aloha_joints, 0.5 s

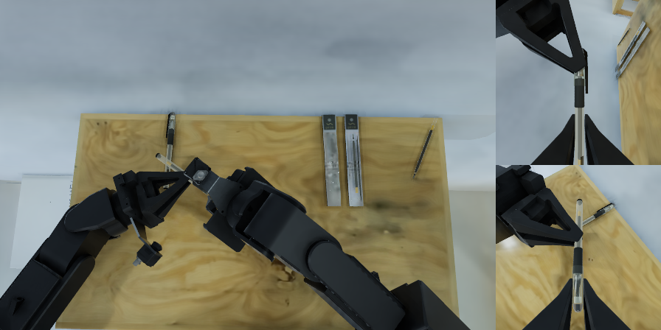R joints -32 21 43 -105 -42 5 75, 424 -16 139, 34 50 -80, 83 -56 0, 11. L joints 19 -24 -39 81 -45 6 37, 454 40 116, 44 -89 13, -15 -22 -96, 10. Camera 312 -73 826, 23 2 -97, 3 -100 -1
[0.330, -0.415, -0.676, 1.406, -0.778, 0.103, 0.643, 0.10, -0.566, 0.370, 0.756, -1.824, -0.725, 0.089, 1.309, 0.11]

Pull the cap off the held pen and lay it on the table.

[0.331, -0.415, -0.676, 1.411, -0.778, 0.107, 0.639, 0.00, -0.308, 0.561, 0.753, -2.007, -0.635, 0.022, 1.033, 0.00]
